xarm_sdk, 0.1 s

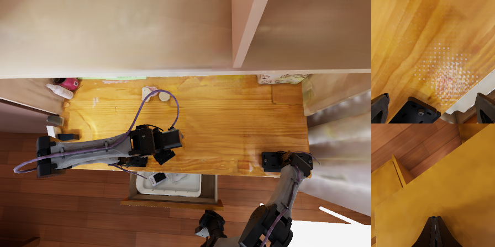R -243 -23 90, 42 25 -87, 40 81 43, 0. L 42 166 295, 0 1 -100, -81 -59 -1, 79. Camera 6 -8 1037, 18 11 -98, 3 -99 -10
right.set_servo_cartesian([-242.9, -23.3, 90.5, 153.7, 14.1, 147.2])
right.set_gripper_position(0)
left.set_servo_cartesian([42.2, 166.0, 294.9, -179.6, 0.4, -53.7])
left.set_gripper_position(747)

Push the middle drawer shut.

right.set_servo_cartesian([-164.9, -29.5, 89.7, 145.6, 29.2, 143.3])
left.set_servo_cartesian([42.2, 166.0, 294.9, -179.5, 0.5, -53.7])
left.set_gripper_position(751)
